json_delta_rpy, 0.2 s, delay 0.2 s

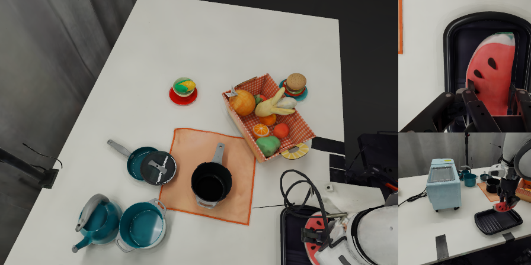R 420 64 107, 1 -8 -100, -100 7 -1, 38. Camera 703 135 775, 3 -46 -89, -100 -6 0

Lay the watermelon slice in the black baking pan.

{"arm": {"position": {"x": 0.0, "y": -0.2, "z": -16.8}, "grip": 0.00}}
